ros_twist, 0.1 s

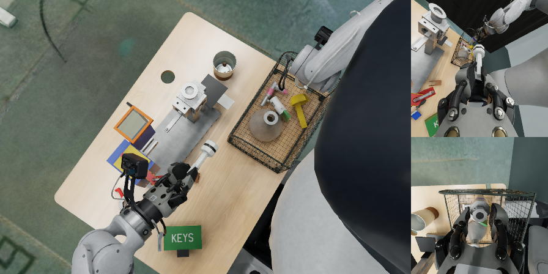R 166 -393 151, -2 -40 -91, -100 4 1, 43. L 287 56 358, -18 -94 -29, -71 -8 70, 8. Camera 220 101 1107, 11 -17 -98, -84 -54 0

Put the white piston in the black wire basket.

right_twist: {linear: {x: 0.007, y: -0.002, z: -0.110}, angular: {x: -0.04, y: -0.03, z: 0.01}}
right_gripper: {position: 0.000}
left_twist: {linear: {x: 0.000, y: 0.000, z: 0.000}, angular: {x: 0.00, y: 0.00, z: 0.00}}
left_gripper: {position: 0.000}
